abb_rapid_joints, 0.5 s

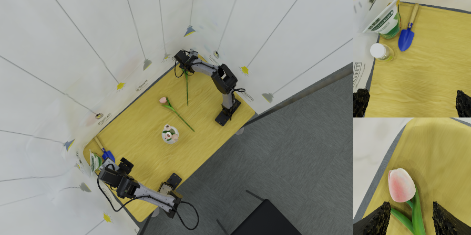R joints -4 109 71 -36 18 67, 393 -390 52, 23 -33 -92, -94 -30 -13, 50. L joints 13 77 99 -85 6 11, 271 359 318, 45 1 -89, 1 -100 -1, 94. Camera 65 137 1533, 11 -14 -98, -78 -62 0
T_ROB_R: MoveAbsJ [-3.9,108.7,70.7,-36.0,17.8,66.8], vmax, fine, tool0;
T_ROB_R: g_MoveTo 49.5;
T_ROB_L: MoveAbsJ [13.1,77.3,98.9,-85.0,5.6,10.8], vmax, fine, tool0;
T_ROB_L: g_MoveTo 94.0;

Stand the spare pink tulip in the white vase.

T_ROB_R: MoveAbsJ [-5.3,112.3,70.8,-29.7,16.8,64.7], vmax, fine, tool0;
T_ROB_R: g_MoveTo 49.6;
